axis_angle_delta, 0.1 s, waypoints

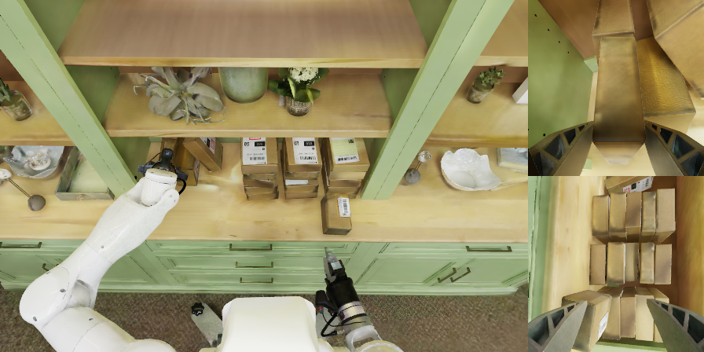R 335 -185 117, 96 25 -15, 14 4 99, 57. L 622 336 176, 71 23 -66, -2 -94 -35, 40. Camera -3 3 1085, 54 0 -84, -1 -100 -1

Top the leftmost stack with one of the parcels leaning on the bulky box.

right position: 0.0 0.0 0.0; rotation: 0.98 -0.10 -0.16 0.4; gripper: 5.7
left position: -1.0 0.7 2.9; rotation: -0.99 -0.13 0.08 0.6; gripper: 0.0
